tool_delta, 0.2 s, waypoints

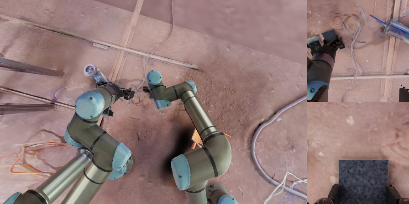R 9 1227 295, 0 100 0, -100 0 -3, 61. L -143 820 220, 14 89 43, -95 -1 32, 88. Camera 1239, 0 98 18, 100 0 0

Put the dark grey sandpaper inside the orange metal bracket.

R501499499500500500489
